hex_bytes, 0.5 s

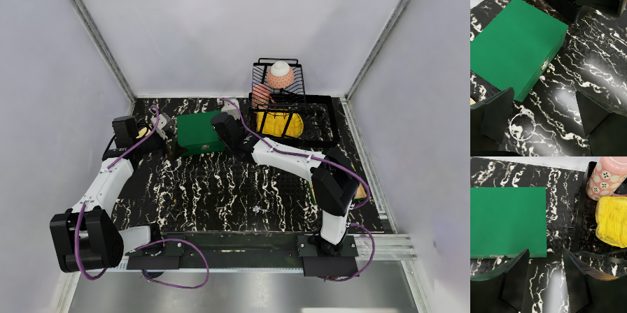R -33 657 516, -12 40 91, 99 -3 14, 46. L -220 658 451, 69 40 60, 66 -1 -75, 84. Camera 849, -2 86 51, 100 2 0

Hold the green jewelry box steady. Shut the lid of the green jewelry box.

8087F880180280A80672B8028008027FB802809016
